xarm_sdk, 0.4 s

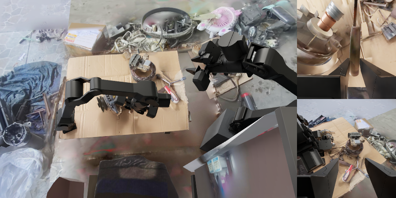R 132 -137 334, 36 69 -62, 89 -47 0, 43. L 67 93 76, 17 32 -93, -24 -90 -36, 13. Camera -282 12 990, 39 1 -92, 1 -100 -1
right.set_servo_cartesian([131.8, -136.6, 333.7, -179.7, -51.6, 62.0])
right.set_gripper_position(424)
left.set_servo_cartesian([66.6, 93.1, 76.5, -159.1, -4.5, -16.6])
left.set_gripper_position(132)

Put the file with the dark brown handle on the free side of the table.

right.set_servo_cartesian([131.7, -136.5, 333.7, -179.7, -51.6, 62.0])
right.set_gripper_position(421)
left.set_servo_cartesian([75.7, 102.0, 206.6, -185.6, -4.4, -8.5])
left.set_gripper_position(0)
